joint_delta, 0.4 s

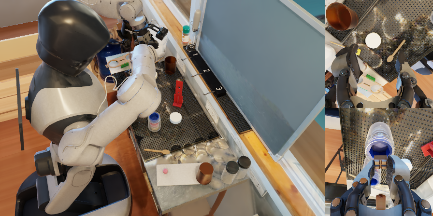R joints 50 -90 -28 -92 31 -28 67, 328 46 138, 1 0 -100, 97 25 1, 20. L joints -61 -26 40 -106 -23 -11 -69, 426 261 213, 27 -26 -93, -70 -71 0, 60. Camera 106 -749 1082, 22 58 -78, 93 -36 0

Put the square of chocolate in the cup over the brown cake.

R496496501499497502497480 L500500500500500500500501
